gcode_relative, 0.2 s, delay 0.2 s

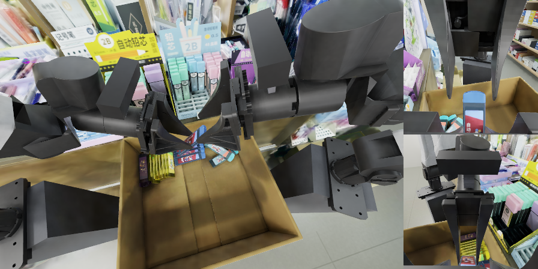R 105 -52 274, 17 93 -33, 98 -19 -1, 55. L 108 -17 224, -17 -96 -22, -99 17 3, 27. Camera -42 -28 519, 48 -7 -88, -14 -99 0

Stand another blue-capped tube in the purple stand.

T1 G91 G1 X-0.9 Y2.5 Z-5.2 A0.9 B0.3 C-0.1 S56.2
T2 G91 G1 X-0.7 Y0.9 Z-4.9 A0.6 B0.4 C0.0 S17.1
